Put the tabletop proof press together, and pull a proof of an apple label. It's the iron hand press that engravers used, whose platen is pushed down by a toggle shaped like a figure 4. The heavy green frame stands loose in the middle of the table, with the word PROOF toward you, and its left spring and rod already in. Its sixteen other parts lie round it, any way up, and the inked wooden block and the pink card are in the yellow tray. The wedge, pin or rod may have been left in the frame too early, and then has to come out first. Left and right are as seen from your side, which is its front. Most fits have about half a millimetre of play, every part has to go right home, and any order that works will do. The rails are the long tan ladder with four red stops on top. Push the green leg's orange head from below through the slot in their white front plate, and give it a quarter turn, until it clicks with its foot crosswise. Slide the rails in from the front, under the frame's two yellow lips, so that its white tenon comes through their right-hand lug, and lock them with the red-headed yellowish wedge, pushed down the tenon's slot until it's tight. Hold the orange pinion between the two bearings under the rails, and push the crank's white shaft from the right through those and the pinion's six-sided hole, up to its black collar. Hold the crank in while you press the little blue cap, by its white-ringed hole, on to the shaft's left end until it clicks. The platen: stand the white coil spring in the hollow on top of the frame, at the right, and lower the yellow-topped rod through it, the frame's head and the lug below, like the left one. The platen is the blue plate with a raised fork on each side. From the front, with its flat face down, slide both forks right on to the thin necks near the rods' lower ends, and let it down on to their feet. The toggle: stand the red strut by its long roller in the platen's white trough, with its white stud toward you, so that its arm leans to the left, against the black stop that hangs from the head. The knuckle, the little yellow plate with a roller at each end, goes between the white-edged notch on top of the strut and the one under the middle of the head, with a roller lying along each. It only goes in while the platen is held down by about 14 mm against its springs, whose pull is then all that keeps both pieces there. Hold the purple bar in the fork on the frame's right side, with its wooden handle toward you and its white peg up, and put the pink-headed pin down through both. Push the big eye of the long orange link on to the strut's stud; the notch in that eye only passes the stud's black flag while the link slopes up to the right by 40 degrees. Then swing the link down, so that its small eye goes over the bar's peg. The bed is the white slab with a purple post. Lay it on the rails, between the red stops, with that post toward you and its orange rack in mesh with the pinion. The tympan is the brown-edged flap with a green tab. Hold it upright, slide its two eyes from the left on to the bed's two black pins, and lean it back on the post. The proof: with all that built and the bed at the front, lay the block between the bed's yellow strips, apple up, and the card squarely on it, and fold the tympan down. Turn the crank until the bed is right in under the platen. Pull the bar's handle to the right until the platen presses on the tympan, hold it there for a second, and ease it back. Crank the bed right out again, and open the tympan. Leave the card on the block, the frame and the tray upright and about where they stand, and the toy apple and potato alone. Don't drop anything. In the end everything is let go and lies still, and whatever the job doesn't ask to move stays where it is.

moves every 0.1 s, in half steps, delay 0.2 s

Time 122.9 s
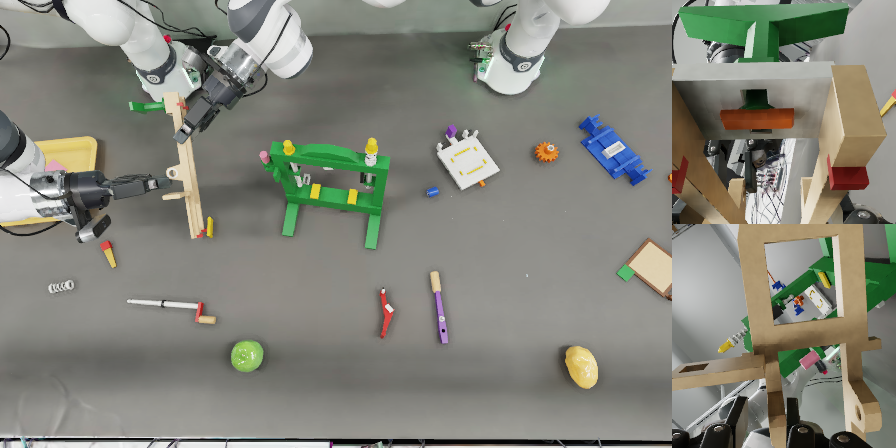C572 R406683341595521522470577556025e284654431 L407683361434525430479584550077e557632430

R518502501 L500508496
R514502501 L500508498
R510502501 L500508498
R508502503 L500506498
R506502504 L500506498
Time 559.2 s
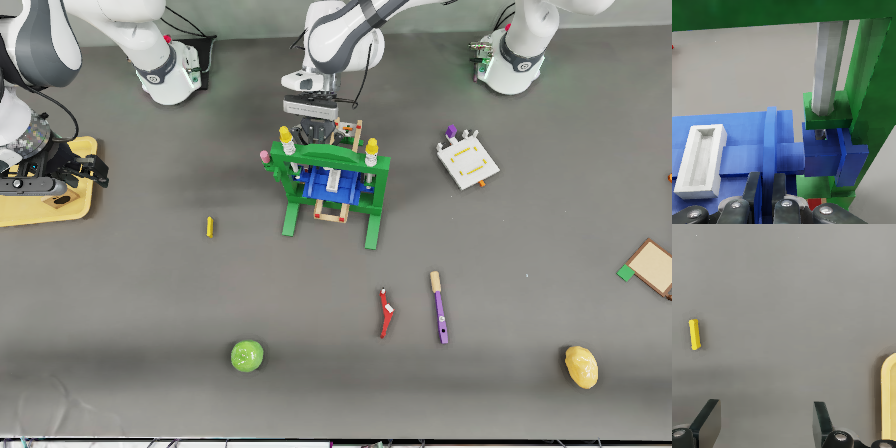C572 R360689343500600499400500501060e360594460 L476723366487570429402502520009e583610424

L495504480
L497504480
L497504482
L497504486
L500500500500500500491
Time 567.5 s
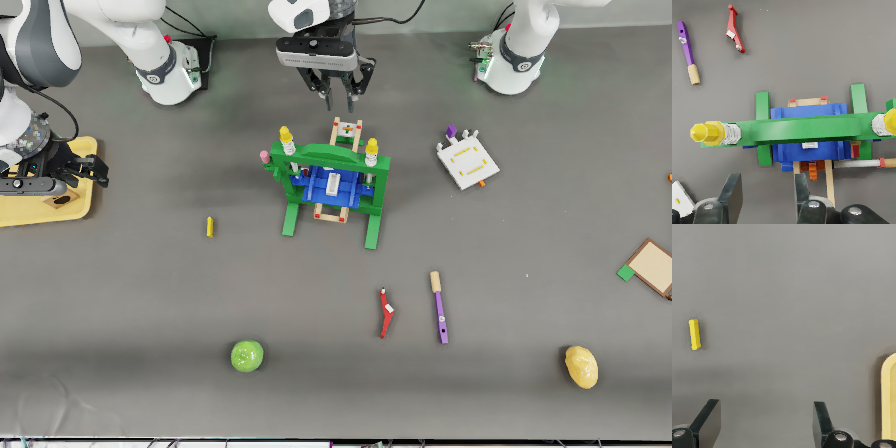C572 R360689343500600499400500501060e360594460 L494658364505596472403511521035e597599437

L512518411519502509500
L515526415515500509500
L515536417509500511500
L511544417503502510500
L513554417499502510500
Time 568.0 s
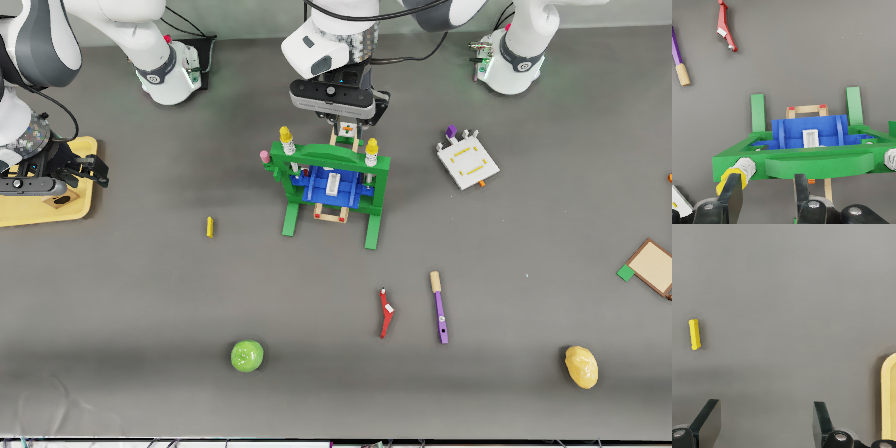C572 R360689343500600499400500501060e360594460 L497658349499599484403502522035e597603426

L512546437498502506500e503508484
L516552439496502506500e503504490
L518556439494502506500
L520564435492502505500
L519552449494502502500
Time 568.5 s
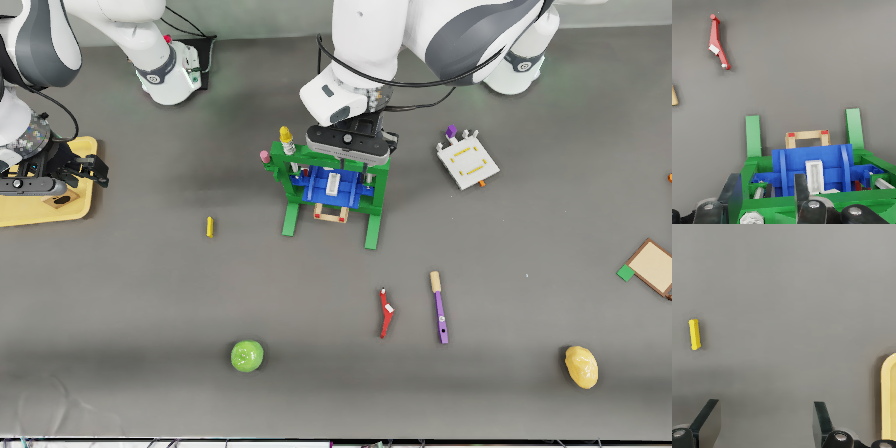C572 R360689343500600499400500501060e360594460 L499667336492598484403496522035e599605422

L523556449494502502500
L523560445492502501500
L524570437488504501500
L521560445490504499500
L522564441488504499500
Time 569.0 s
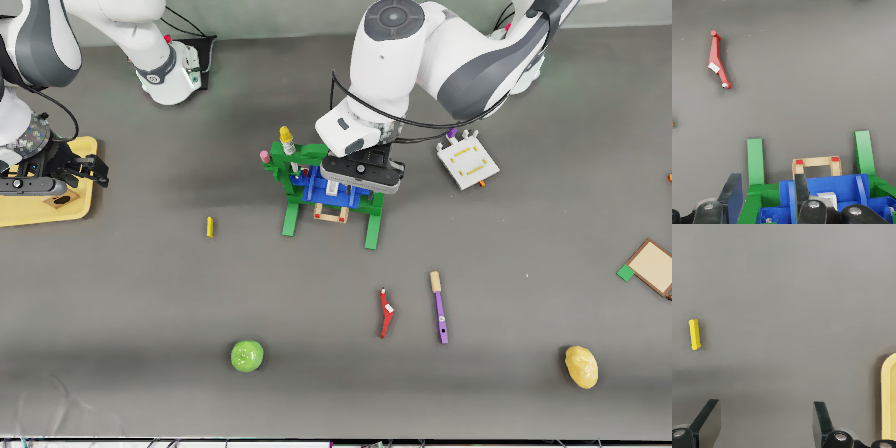C572 R360689343500600499400500501060e360594460 L502677328488597480403493522035e600605420

L522568437486504499500
L524574429484504499500
L522562441486504497500
L522566441486504497500
L520568437484504497500
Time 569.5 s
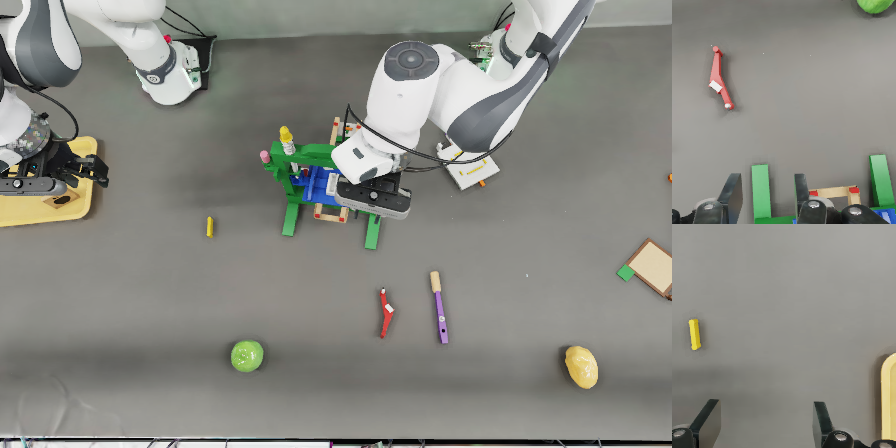C572 R360689343500600499400500501060e360594460 L505689319485596475403491523035e602607417

L522574433482504497500
L520562443486502497500
L519568445486502497500
L520570441484500495500
L520578437482500497500
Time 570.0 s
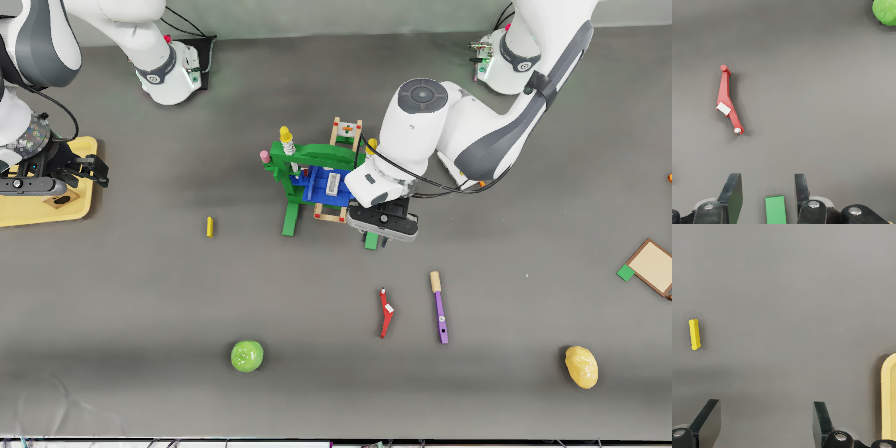C572 R360689343500600499400500501060e360594460 L509701311483593468404491526035e602609412

L515566449486500497500
L513570449484500497500
L513574447482500495500
L516580443480500495500
L509568454484500495500
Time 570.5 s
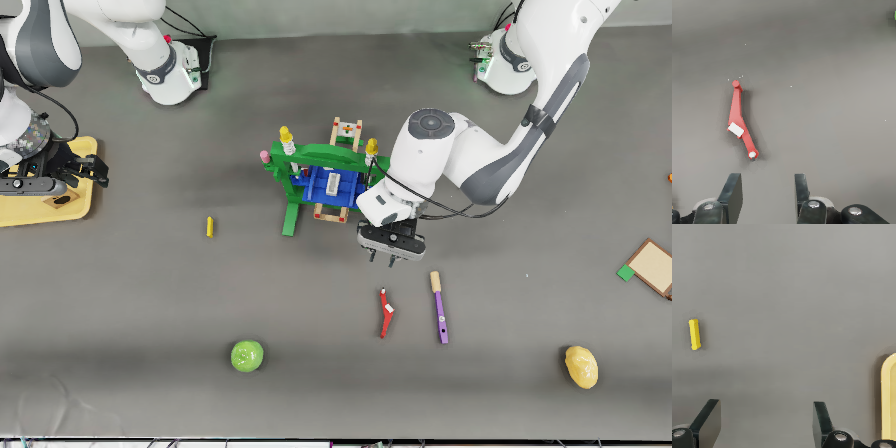C572 R360689343500600499400500501060e360594460 L514713303482591462404493527035e602614407

L509572454484500495500
L511574449482500495500
L514578443480500495500
L509568450482500495500
L505562452484500495500
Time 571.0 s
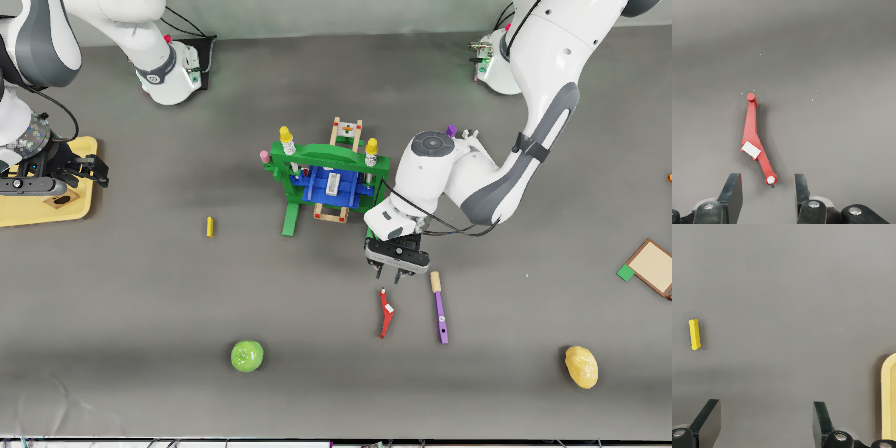C572 R360689343500600499400500501060e360594460 L518725296483587454404496528035e600619402

L501552454486502495500
L499546454486502495500
L499540456486502495500e463540482
L497536460486500495500e463538486
L496532464488500493500
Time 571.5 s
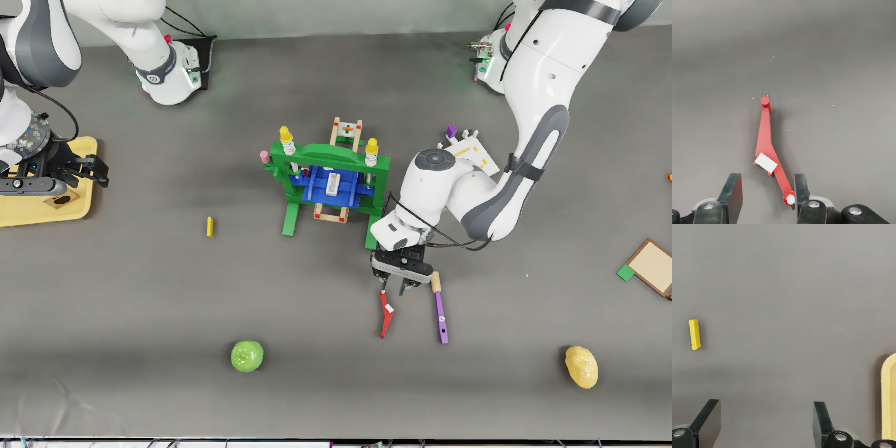C572 R360689343500600499400500501060e360594460 L521735291483584449404497528035e598624399

L492528469488502493500
L492526469488502495500
L494526470488502495500
L496526470490502495500
L496524474490502493500
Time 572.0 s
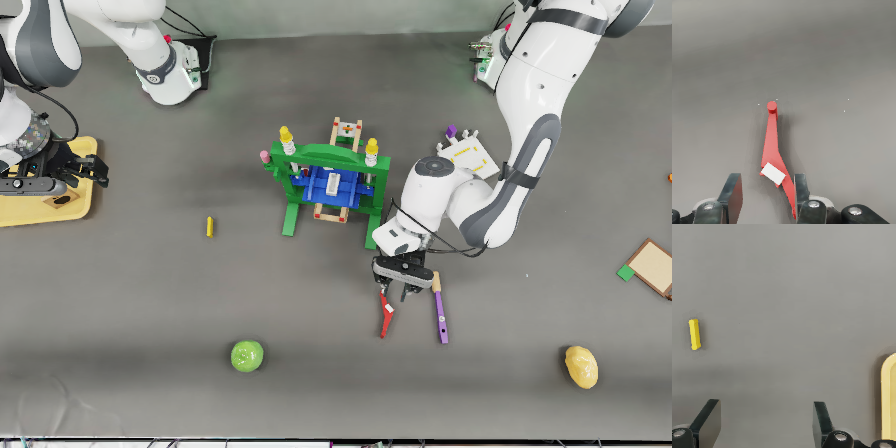C572 R360689343500600499400500501060e360594460 L522739288483583446404498528035e595627397

L493518478492502494500
L491514479492502494500
L489510481492502496500
L491510481492502496500
L491510481492502494500
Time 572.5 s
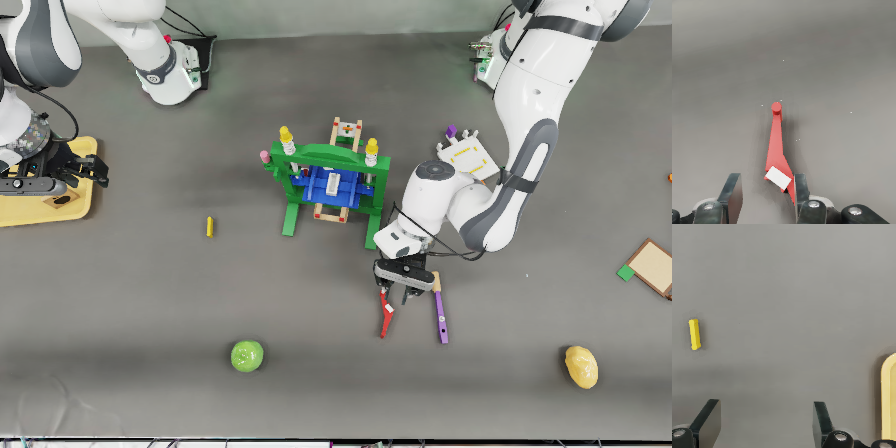C572 R360689343500600499400500501060e360594460 L523741286483582445404499528035e594629396

L491512485494502496500
L493510490
L496506494
L502500496
L506496498
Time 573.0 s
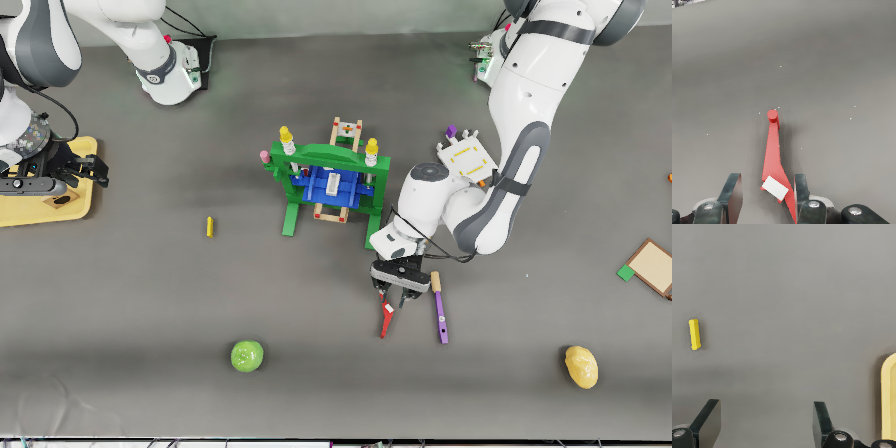C572 R360689343500600499400500501060e360594460 L521743285484581443404501529035e592631396

L506494500
L506496502
L504498504
L504498504
L504498504
L504498504
L504498504
L504498504
L504498504
L504498504
L504498504
L502498506
L502500506
L500500506
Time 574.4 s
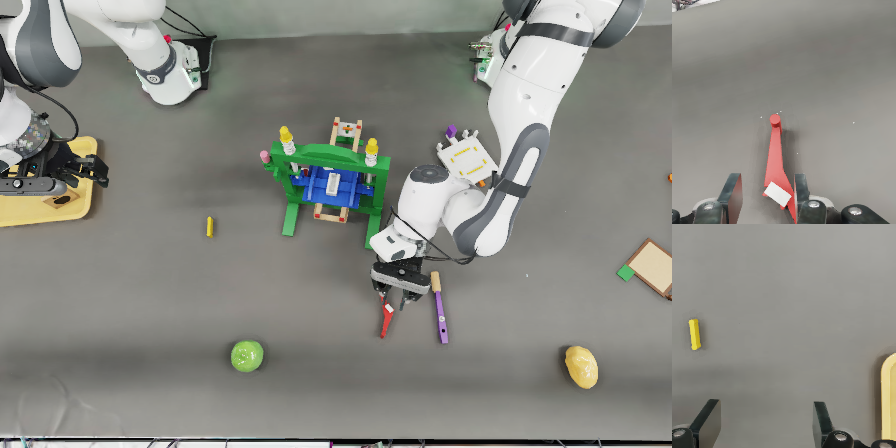C572 R360689343500600499400500501060e360594460 L521742283484580443404502529035e592631396

hold
hold
hold
hold
hold
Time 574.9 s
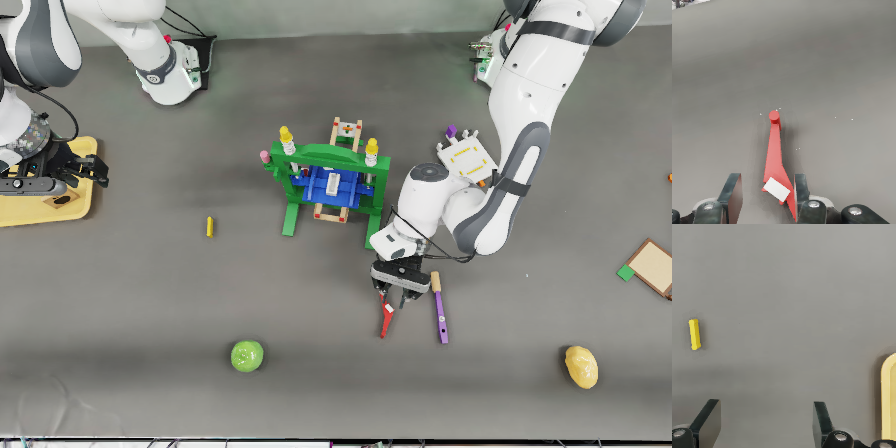C572 R360689343500600499400500501060e360594460 L522742284484581443404502529035e592631396

L498508494
L497514490
L493532478
L488550465
L481564455500502500500
L477570446
L473566446
L475550454
L477540458498506500500
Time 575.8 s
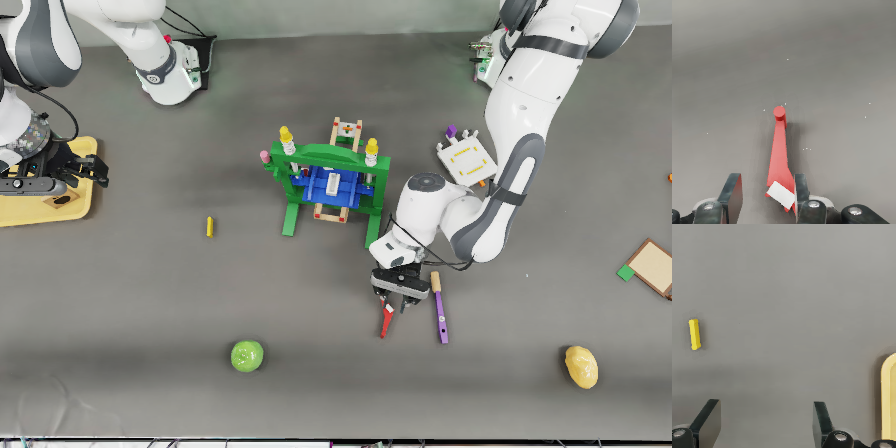C572 R360689343500600499400500501060e360594460 L522749282486581444404502528035e591636393

L480532463498506500500
L482528467498506500500
L484526469498506500500
L484528471
L484528473
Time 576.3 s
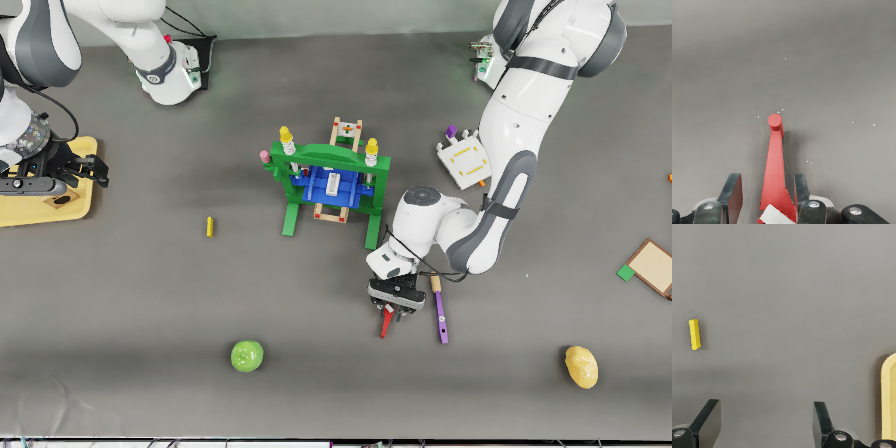C572 R360689343500600499400500501060e360594460 L520754277485581443404502528035e590643390

L484526475
L483526477
L483524479
L485522481
L485520483
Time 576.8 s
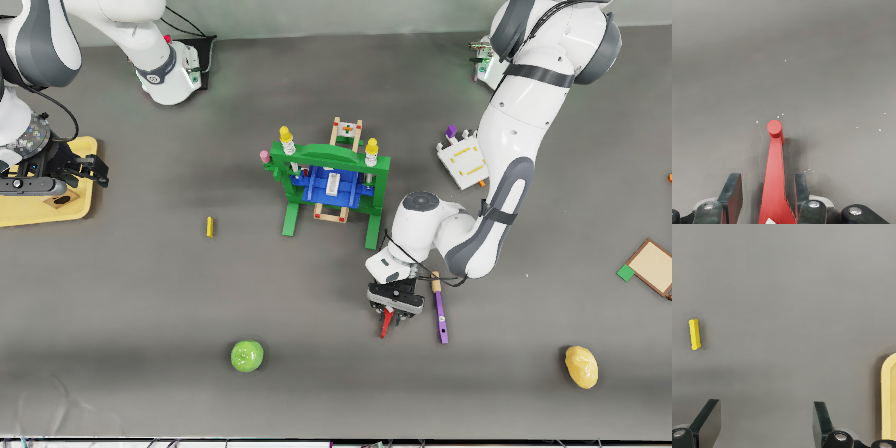C572 R360689343500600499400500501060e360594460 L520757275485581443404502528035e590646388

L487518485
L487516485
L487516487
L487514487
L489514489
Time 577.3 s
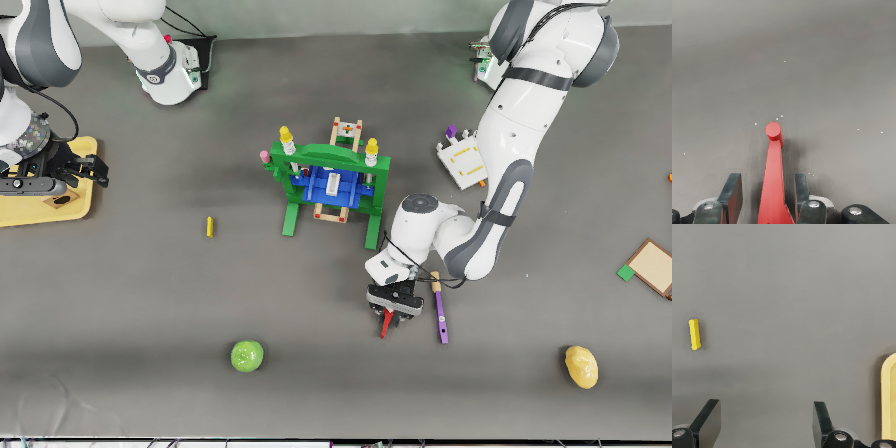C572 R360689343500600499400500501060e360594460 L520757275485581443404502529035e590648388

L493512492
L494508496
L496502498
L498496500
L500494502
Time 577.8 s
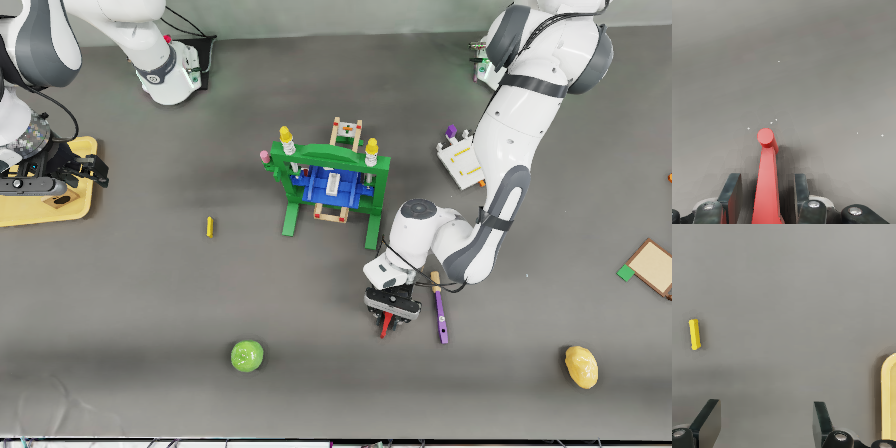C572 R360689343500600499400500501060e360594460 L518760273484581443405502530035e589651387

L500494502
L502496504
L502496504
L502496504
L502496504
L502496504
L502496504
L502498504
L502498506
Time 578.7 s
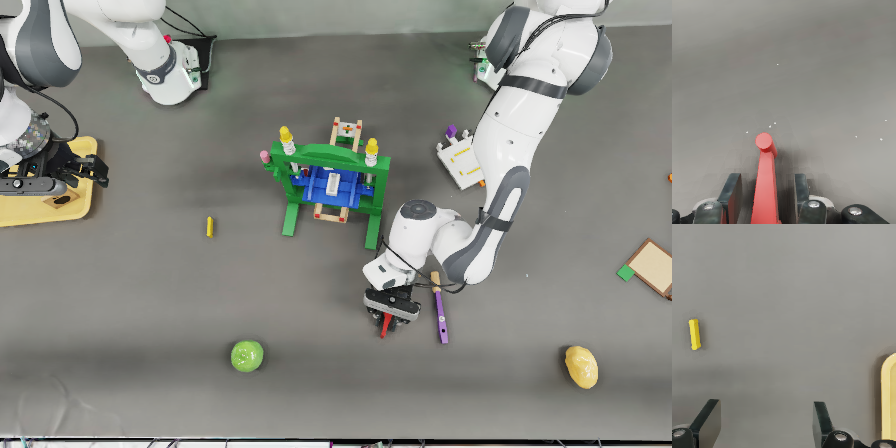C572 R360689343500600499400500501060e360594460 L518760272484581443405502530035e589651387

L502500506
L502502506
L502502504
hold
hold
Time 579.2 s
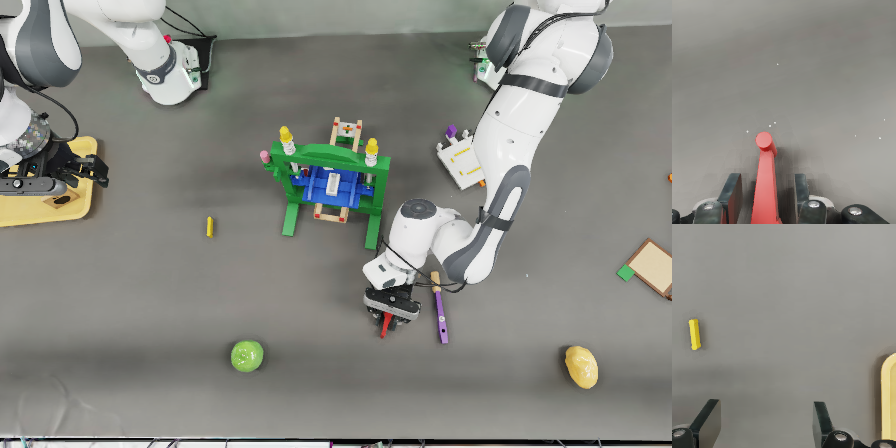C572 R360689343500600499400500501060e360594460 L518759273484581443405502530035e589651387

hold
hold
L500498498500500500464
L500498498500500500464
L500500498500500500466
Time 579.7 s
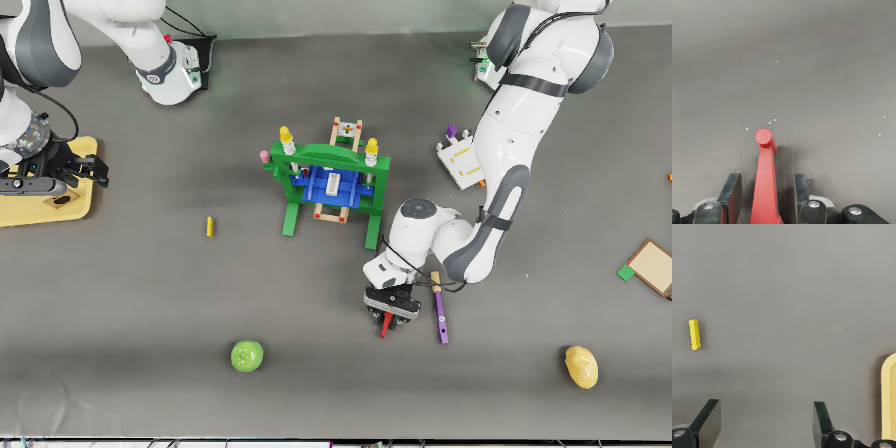C572 R360689343500600499400500501060e360594460 L518760273484581443405502530035e589651387

L500500498500500500481
L500500500500500500482
L500500500500500500482
L500500500500500500482
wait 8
L500500500500500500518
L500500500500500500518
L500500500500500500518
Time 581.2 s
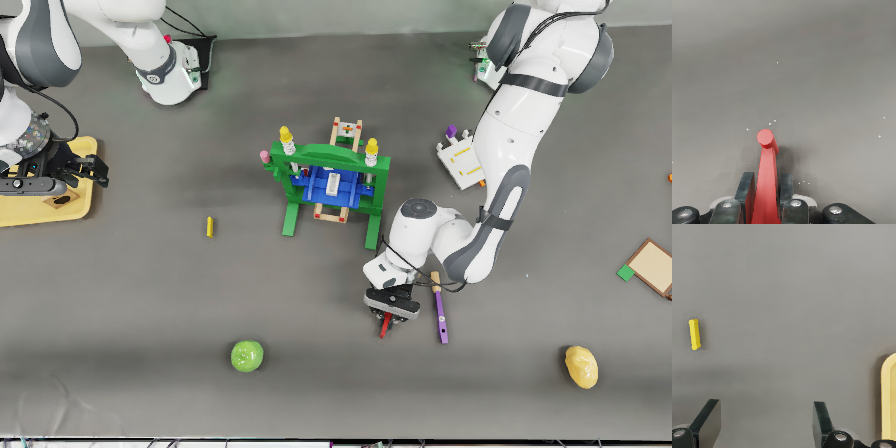C572 R360689343500600499400500501060e360594460 L518759273484581443405502530018e589650387

L500500500500500500510
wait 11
L502496502
L502492506
L503480514
L507468522
L510450537
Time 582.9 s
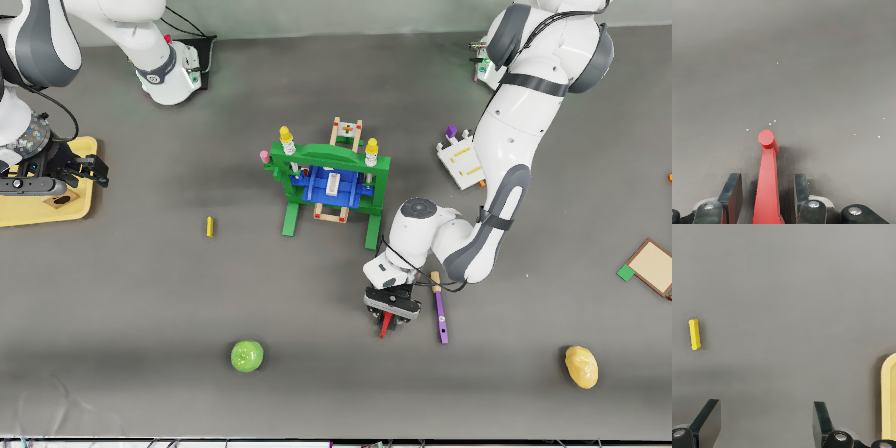C572 R360689343500600499400500501060e360594460 L518759273484581443405502530035e590649387

L515434547
L519428551500496500500
L523426554
L521438547500494500500
L519452541500494500500
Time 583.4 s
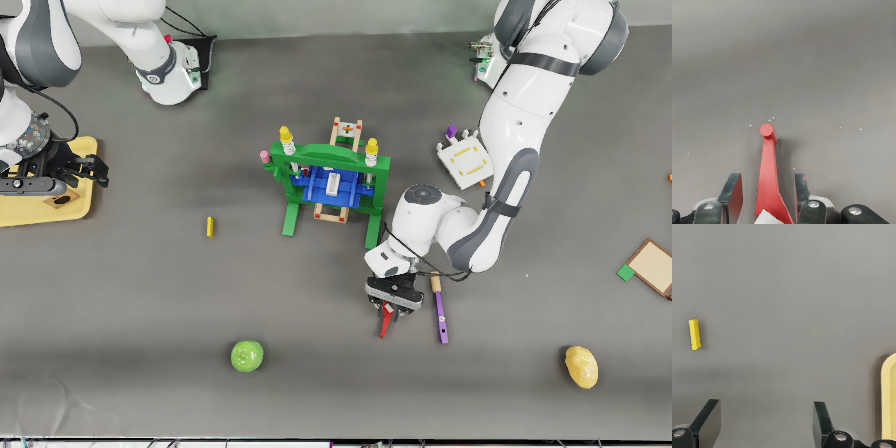C572 R360689343500600499400500501060e360594460 L519750278483581444405502532035e591640391

L514474529500494500500
L511492517500494502500
L507502508
L504504502
hold
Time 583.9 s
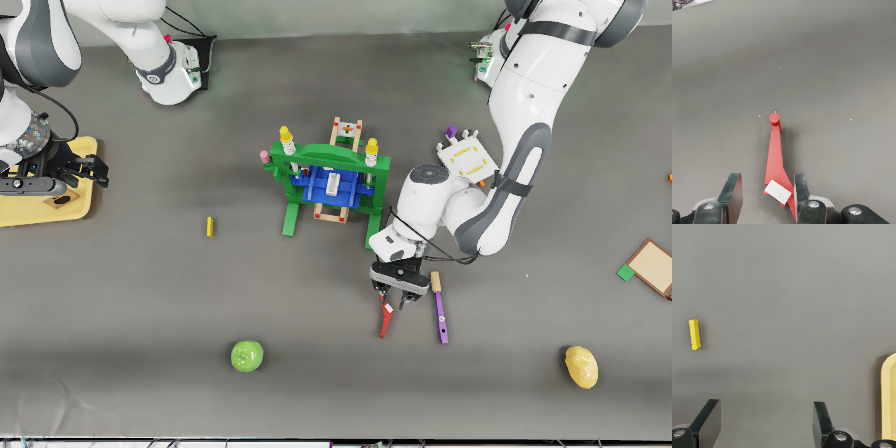C572 R360689343500600499400500501060e360594460 L521742284484581444405503531035e593631396

hold
L496498498
L496498498
L498498498
L498498496
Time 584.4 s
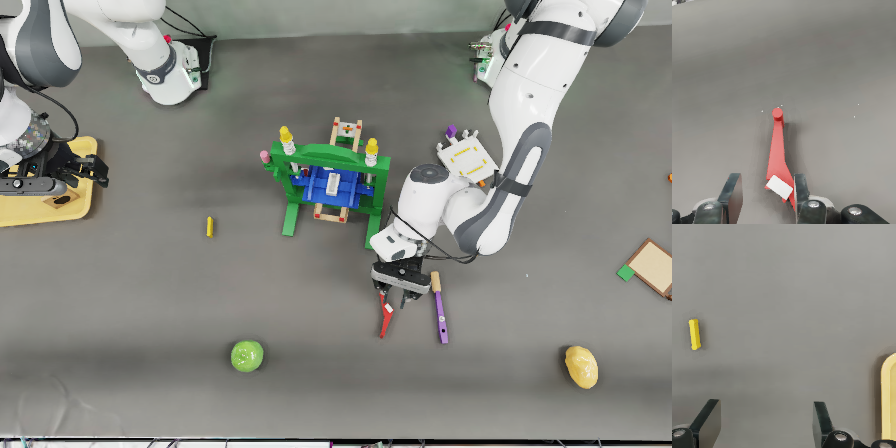C572 R360689343500600499400500501060e360594460 L522743284485581444404502529035e593631396

L500498496
L500498496
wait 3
L496506494
L495514490
L491532477498502498500
L486552465
L483566457498504498500
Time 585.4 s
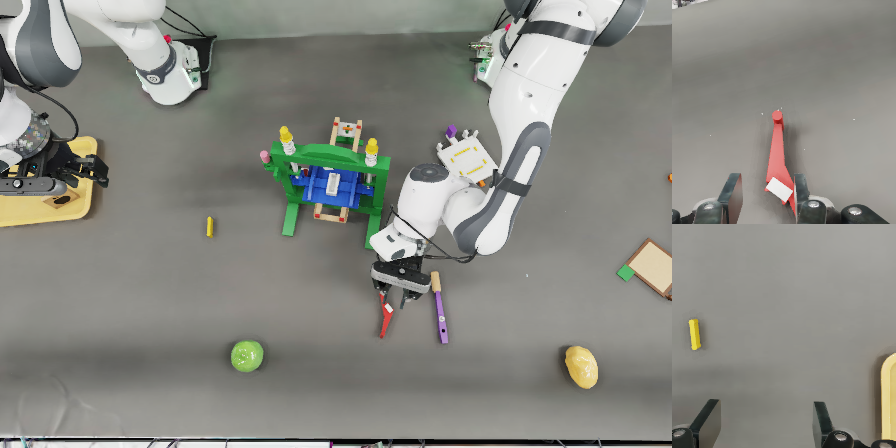C572 R360689343500600499400500501060e360594460 L522742284485581443404502529035e592631395

L479574455
L479570457
L482550465
L484540469500506498500
L486530471498508498500
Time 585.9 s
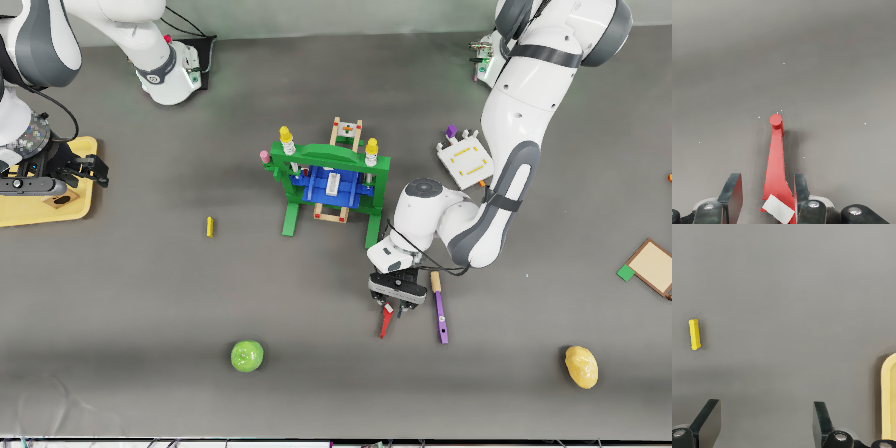C572 R360689343500600499400500501060e360594460 L520751279485581443404502528035e590639392

L488528475500506498500
L489526479
L489528481
L489530483
L491528485
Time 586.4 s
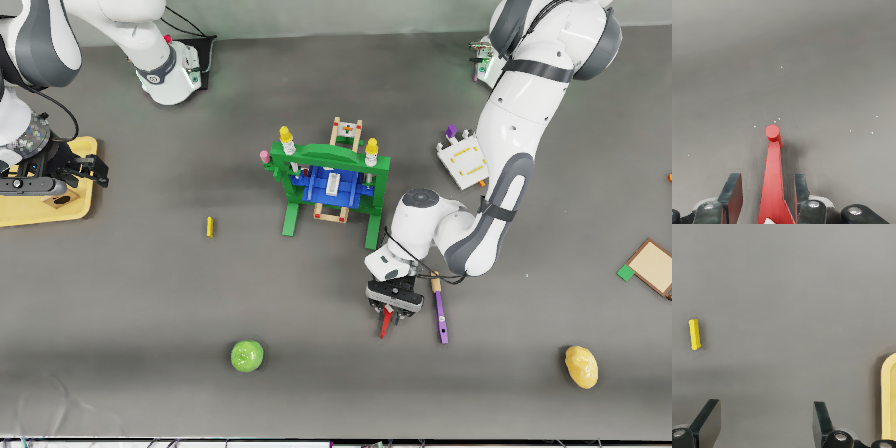C572 R360689343500600499400500501060e360594460 L519754276485580442405503530035e589645389

L491528487
L493526488
L493522490
L495520492
L494518494
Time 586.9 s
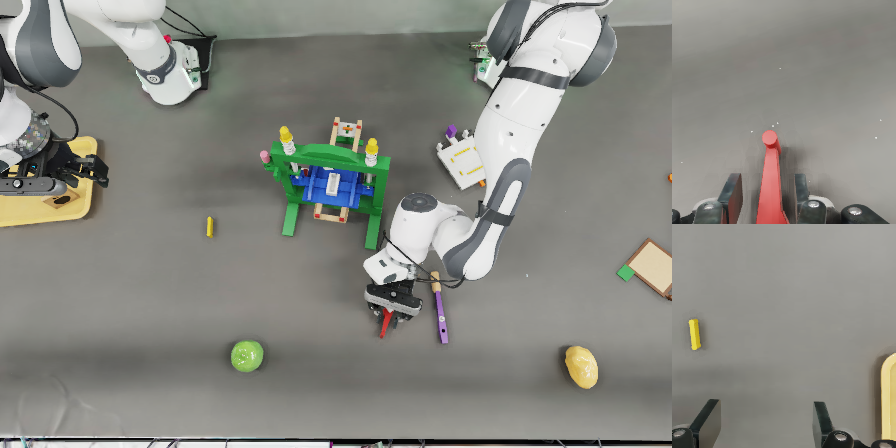C572 R360689343500600499400500501060e360594460 L519757274484580442405503530035e589648388

L496518496
L496518496
L498516496
L500512496
L502508498
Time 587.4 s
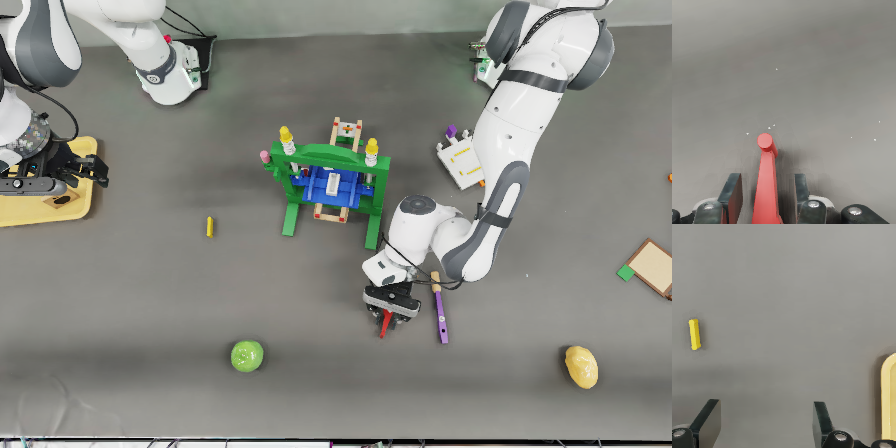C572 R360689343500600499400500501060e360594460 L518758273484580442405503530035e589649388

hold
hold
L498496502
L498496502
L500496502
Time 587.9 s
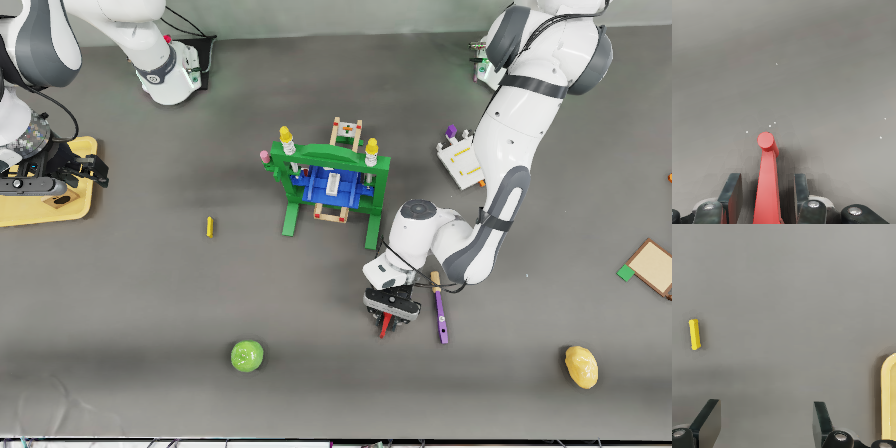C572 R360689343500600499400500501060e360594460 L518760273484581443405503531035e590651387

hold
hold
hold
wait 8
L502500504
L502502504
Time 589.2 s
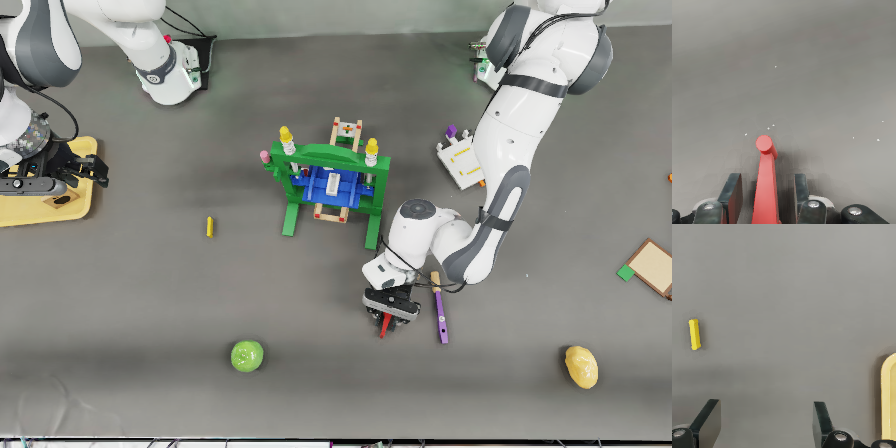C572 R360689343500600499400500501060e360594460 L518759273484581443405503531035e589651387

L502502504
L502502504
L502500502500500500465
L502500500500500500465
L502498500500500500466
L502500500498500500481
L500500500498500500483
L500500500500500500483
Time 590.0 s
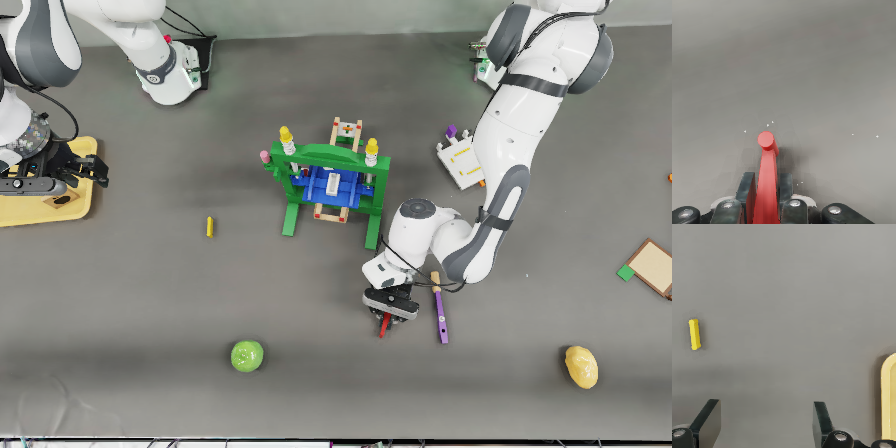C572 R360689343500600499400500501060e360594460 L518759273484581443405503531017e589651387

L498500500500500502483
hold
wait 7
L498500500500500502518
L498500500500500502518
L498500500500500500518
